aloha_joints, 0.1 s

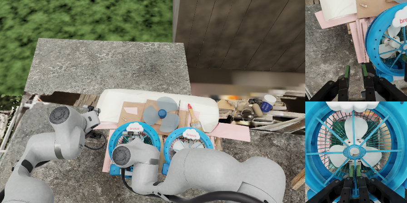R joints 3 13 53 -133 -39 143 84, 327 150 179, 24 -1 -97, 5 -100 3, 4. L joints -4 -32 15 -156 7 133 18, 384 347 287, 13 -3 -99, -18 -98 1, 26. Camera 76 32 1209, 49 3 -87, 6 -100 0
[-0.061, -0.554, 0.266, -2.728, 0.120, 2.314, 0.314, 0.30, 0.053, 0.232, 0.922, -2.323, -0.680, 2.489, 1.469, 0.05]

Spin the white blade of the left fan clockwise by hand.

[-0.061, -0.554, 0.266, -2.728, 0.120, 2.314, 0.314, 0.30, 0.070, 0.250, 0.906, -2.307, -0.695, 2.490, 1.490, 0.00]
